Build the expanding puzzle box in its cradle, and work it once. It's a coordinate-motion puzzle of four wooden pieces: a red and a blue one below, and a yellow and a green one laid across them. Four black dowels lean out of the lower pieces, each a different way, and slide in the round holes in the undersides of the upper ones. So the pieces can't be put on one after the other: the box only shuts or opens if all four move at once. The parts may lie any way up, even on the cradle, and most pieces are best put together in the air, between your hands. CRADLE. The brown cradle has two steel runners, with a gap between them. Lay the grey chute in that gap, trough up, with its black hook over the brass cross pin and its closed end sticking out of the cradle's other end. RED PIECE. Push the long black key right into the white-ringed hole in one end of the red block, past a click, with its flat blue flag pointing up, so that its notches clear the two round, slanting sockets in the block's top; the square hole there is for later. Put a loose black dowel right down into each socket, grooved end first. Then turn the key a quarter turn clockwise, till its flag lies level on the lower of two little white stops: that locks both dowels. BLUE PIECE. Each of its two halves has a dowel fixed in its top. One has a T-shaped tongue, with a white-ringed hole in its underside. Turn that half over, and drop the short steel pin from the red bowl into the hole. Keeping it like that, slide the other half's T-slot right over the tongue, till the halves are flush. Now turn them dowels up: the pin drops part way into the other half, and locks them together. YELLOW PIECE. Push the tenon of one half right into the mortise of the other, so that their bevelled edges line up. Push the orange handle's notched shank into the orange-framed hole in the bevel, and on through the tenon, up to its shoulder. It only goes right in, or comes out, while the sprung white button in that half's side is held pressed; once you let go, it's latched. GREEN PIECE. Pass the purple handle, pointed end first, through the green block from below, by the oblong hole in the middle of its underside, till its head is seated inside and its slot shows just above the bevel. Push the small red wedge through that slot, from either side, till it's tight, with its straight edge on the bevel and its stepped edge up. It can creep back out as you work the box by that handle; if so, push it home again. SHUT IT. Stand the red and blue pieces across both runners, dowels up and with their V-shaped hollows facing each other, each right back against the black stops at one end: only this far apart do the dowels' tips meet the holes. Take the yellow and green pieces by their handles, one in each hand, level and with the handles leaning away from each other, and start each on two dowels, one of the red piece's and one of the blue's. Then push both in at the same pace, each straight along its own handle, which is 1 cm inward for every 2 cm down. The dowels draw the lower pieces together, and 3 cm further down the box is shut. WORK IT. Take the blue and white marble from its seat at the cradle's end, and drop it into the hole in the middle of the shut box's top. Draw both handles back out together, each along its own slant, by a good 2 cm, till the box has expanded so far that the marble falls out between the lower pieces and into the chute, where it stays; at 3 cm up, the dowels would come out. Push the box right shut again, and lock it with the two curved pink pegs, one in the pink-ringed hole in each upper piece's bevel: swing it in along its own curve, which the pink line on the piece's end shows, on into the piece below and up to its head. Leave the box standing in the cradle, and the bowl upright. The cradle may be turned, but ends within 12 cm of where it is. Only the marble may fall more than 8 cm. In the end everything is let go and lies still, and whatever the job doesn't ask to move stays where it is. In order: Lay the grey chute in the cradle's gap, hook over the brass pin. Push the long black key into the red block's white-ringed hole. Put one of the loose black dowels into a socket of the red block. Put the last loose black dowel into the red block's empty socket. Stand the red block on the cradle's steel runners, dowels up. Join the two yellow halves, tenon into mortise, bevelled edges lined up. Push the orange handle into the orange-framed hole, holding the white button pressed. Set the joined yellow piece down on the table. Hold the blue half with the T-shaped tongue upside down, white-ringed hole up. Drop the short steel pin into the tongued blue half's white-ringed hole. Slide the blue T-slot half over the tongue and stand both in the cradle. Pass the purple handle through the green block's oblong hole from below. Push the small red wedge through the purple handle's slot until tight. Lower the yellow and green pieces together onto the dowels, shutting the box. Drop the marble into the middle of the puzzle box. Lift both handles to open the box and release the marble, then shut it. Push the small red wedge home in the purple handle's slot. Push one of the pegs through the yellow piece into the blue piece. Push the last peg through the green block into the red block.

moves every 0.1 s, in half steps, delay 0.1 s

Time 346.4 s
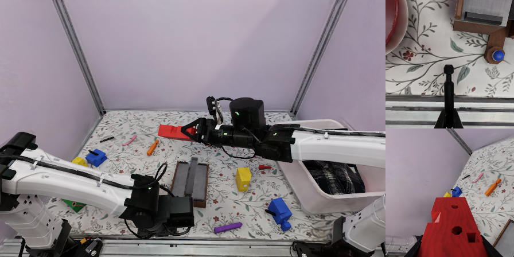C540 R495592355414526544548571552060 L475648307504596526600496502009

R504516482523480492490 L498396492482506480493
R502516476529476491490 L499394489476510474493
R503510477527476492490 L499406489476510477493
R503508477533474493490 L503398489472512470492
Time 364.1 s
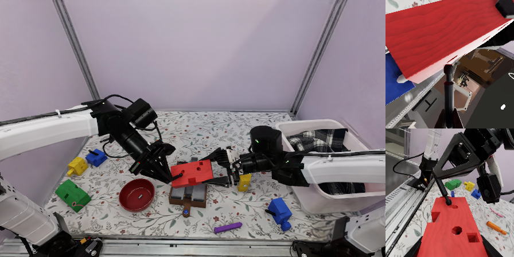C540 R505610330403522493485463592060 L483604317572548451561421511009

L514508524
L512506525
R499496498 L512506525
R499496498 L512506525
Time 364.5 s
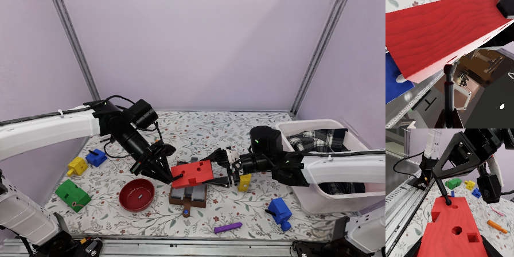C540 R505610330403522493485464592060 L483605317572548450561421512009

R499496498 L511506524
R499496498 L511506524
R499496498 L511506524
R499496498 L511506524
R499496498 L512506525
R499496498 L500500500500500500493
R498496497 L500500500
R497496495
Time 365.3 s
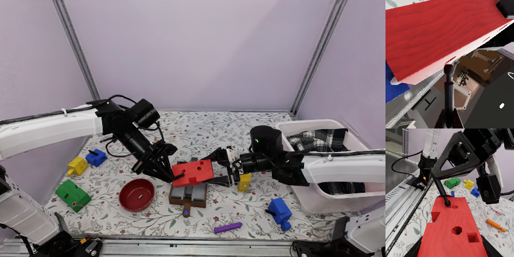C540 R505610330403523494486464592060 L484605318572548449561421512009

R497496495
R497496495 L497500499
R498496497 L496498497
R498496497 L491496496502500499493
R498496497 L487492493
R498496497 L483490494
R498498497 L480488493503500498493
R500502496 L481488495
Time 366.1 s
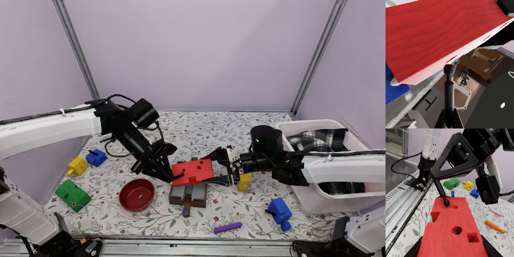C540 R505610331403522494487463592060 L484604318572548450560421511009

R500504496 L482490496
R500508496 L485492497
R501510497 L488494500
R501510497 L491494500
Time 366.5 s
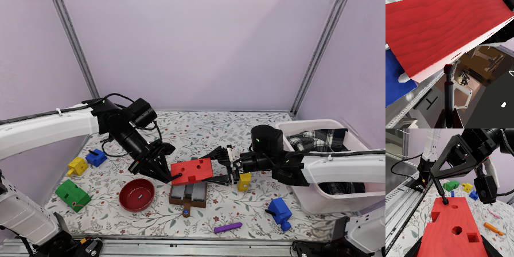C540 R505609330402520494487462591060 L482603317572548449560421510009

R501510497 L491494500
R501510497 L491492500
R501510497 L491492500
R501510497 L491494500
R501510497 L491492500
R501510497 L491492500
R501510497 L491492500
R502510499 L492494502
R502510499 L492492502
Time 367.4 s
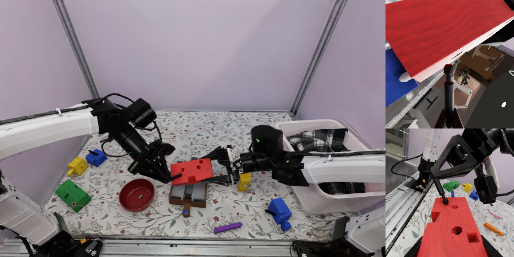C540 R504609330402520494486462591060 L482603317571548449560421510009

R502508499 L494494501
R502510499 L496494500
R502510499 L496494500
R502510499 L497494502
R502510499 L497494502
R502510499 L496494500
R502510499 L497494502
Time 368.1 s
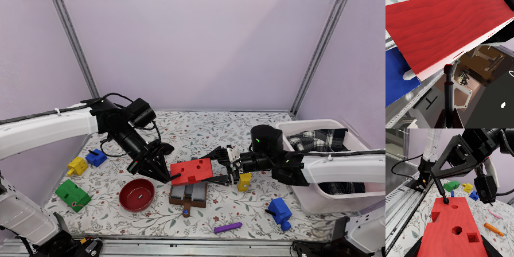C540 R504608330402520494486462591060 L481603317572548449561421511009

R502510499 L497494502
R503510501 L497494502
R503508501 L497494502
R503508501 L497494502
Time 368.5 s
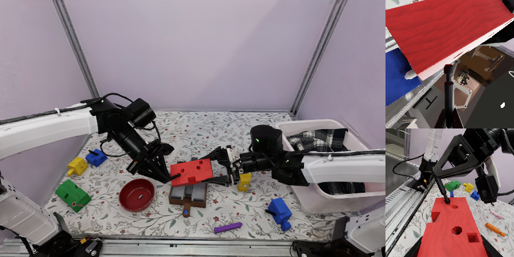C540 R504609330402521493485462591060 L481603317571548449561421511009

R502508503 L498494501
R502508503 L499496498
R502506503 L499498498
R502506503 L500498500
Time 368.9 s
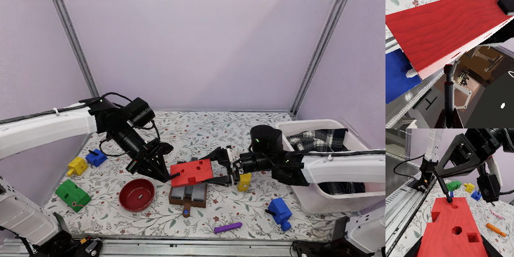C540 R504609329402521492485462591060 L481603317572548450560421511009

R502508503 L502498499
R503508505 L502498499499502498493
R503506505
R503506505
R503506505
R503506505 L503498501
R503506505 L503498501
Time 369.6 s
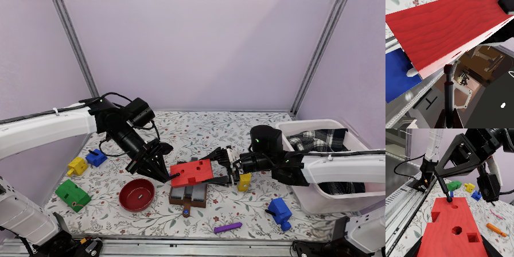C540 R504609329402521492485463591060 L481603317572548450560421511009

R503506505 L503498501
R503506505 L503496501
R503504505 L503498501
R501504506 L503498501
R501504506 L503498501
R501504506 L503496501
R501504506 L503496501
R503504505 L503496501
R503504505 L504496500
R503504505 L503496501
R502504503 L503496501
R502504503 L504496500
R502504503 L504496500
R502504503 L504496500
R502504503 L503496501
R502504503 L504496500
R501504502 L504496500
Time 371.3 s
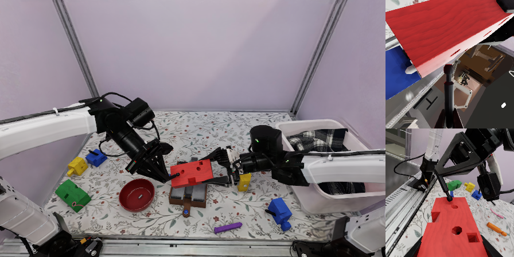C540 R504609329403521492485463592060 L481603317572548450560421510009

L503496501
L503496501
L504496500
L504496500
L505498502
L505498502
L507500505
L508500507
L510502510
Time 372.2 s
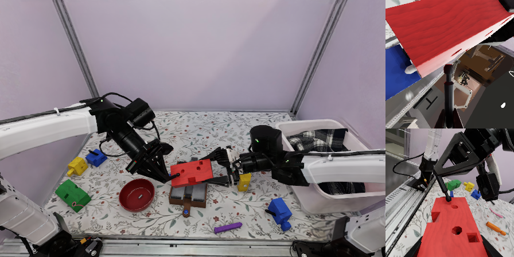C540 R504609330403521493485463592060 L481603317571548449561421511009

L511500512
L512500514
L512500514
L512500514
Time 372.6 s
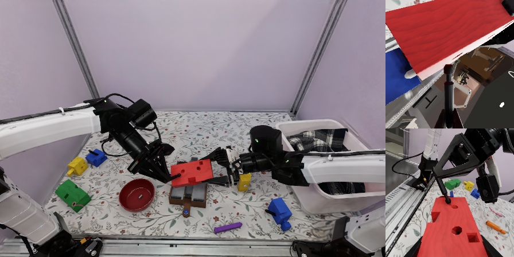C540 R504610330403522494486463592060 L481604318571548449561422512009

L512498514505500497493
R499496498 L510498513507500496493
R499496498 L509498511507500496493
R499496498 L508498509507500496493
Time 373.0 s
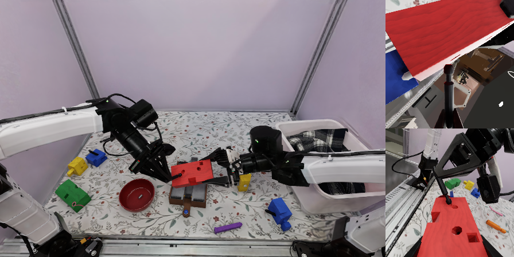C540 R505610330403522494486463592060 L482604318571547448561422512009

R499496498 L508498509505500497493
R499496498 L506498510
R499496498 L506498510
R498496497 L506498510
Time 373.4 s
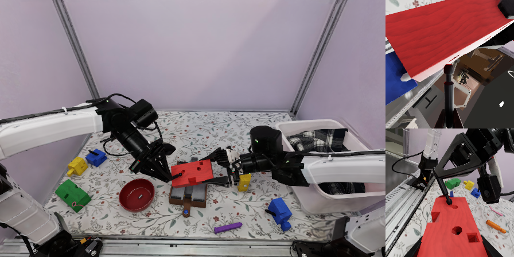C540 R505610330403522494486463592060 L482604318571547448561421512009

R498496497 L505498509
R498496497 L505498509
R499496498 L504500507
R499496498 L504500507
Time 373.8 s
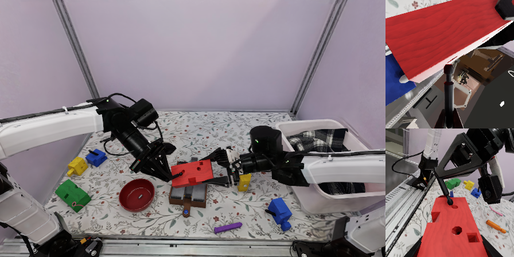C540 R505610330403522494486463592060 L482604319571547448560421511009

R499496498 L504500507
R499496498 L504500507
R499496498 L504500507
R499496498 L504500507
R498496497 L504500507
R499496498 L503500505
R499496498 L503500505
R499496498 L502500503
R498496497 L502500503
R499496498 L502500503
R499496498 L502500503
R499496498 L502500503
R499496498
L502500503
R499496498
hold
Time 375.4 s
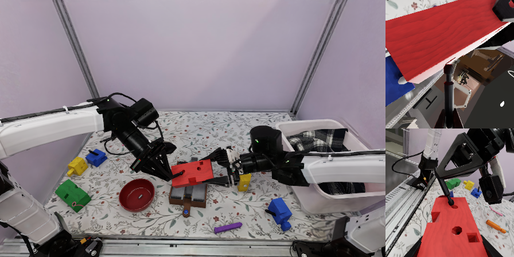C540 R505610330403522494486463592060 L483604319571547448560421511009

hold
hold
L497504499
L497504499
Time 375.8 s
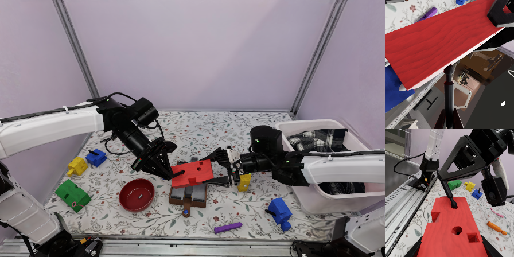C540 R505610330403521493485463592060 L483604320572547449559420510009

L497504499
L497504499
L497504499
L497504499
L497504499
L497504499
L497504499
L499504498
hold
hold
hold
hold
hold
hold
hold
L498502497
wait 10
L499500498498498501493
hold
L501500497499498503493
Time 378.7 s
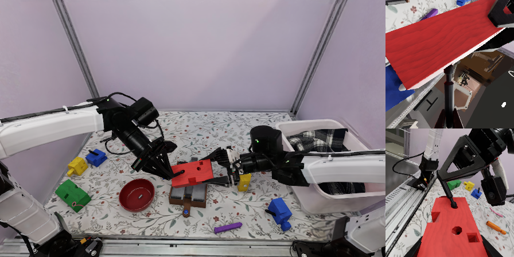C540 R505610330403522493486463592060 L483604320572547450559420510009

L502500499
L502502499
L504502503
L506504506
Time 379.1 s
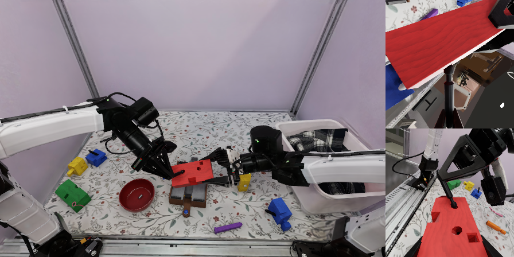C540 R505610330403522494486463592060 L483604320572547450560421511009

L506506506
L508508507
L508508507
L508508507
L507506505
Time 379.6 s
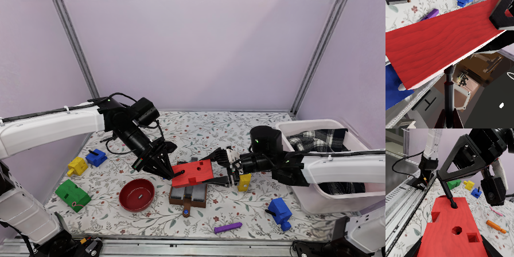C540 R505610330403522494486463592060 L484604320572547450560421512009

L507504505
L507504505
L506504506
L506504506
L506504506
L506504506
L506504506
L506504506
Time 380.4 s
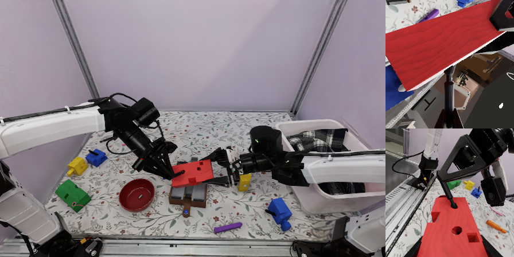C540 R505610330403522494486464592060 L484604320572547450560421512009

L505502504
R499496498
R500496500
R500496500
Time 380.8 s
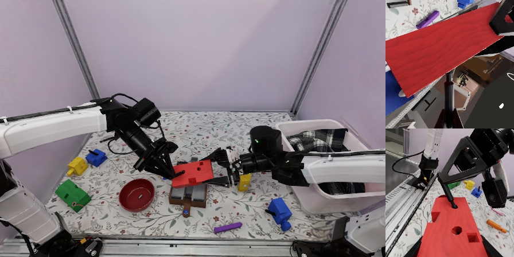C540 R505610330403523494486464592060 L484605321572548450560421512009

R500496500
R498494497 L502502503504498500493
R498492492502496503490 L503506510504496500493
R496492489502494503490 L502508512505496497493
R495490487502494503490 L503510514505494497493
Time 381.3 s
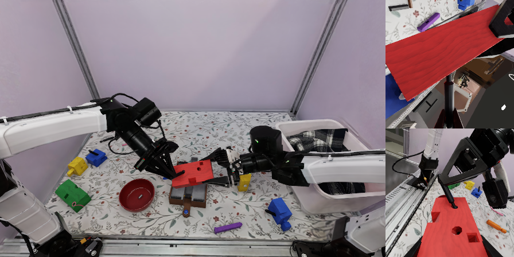C540 R505610330403522494486464592060 L485606321572549451561421511009

R497494486501494502490 L504512516503498498493
R498496488 L503516514502504499493
R498496488 L503514514
R498494488501494502490 L506514519502504499493
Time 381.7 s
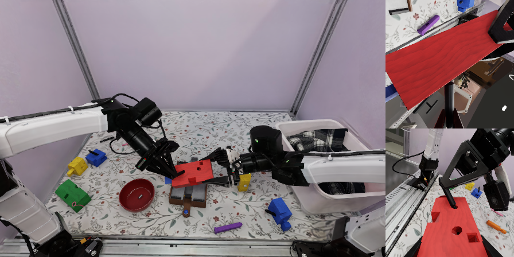C540 R505610330403523493485464592060 L486606322572549451561421510009

R496488489503494505490 L507510521502502499493
R495488491503496505490 L503504517
R495488491503496505490 L503502517498498501493
R495488491503496505490 L503502517497494499493
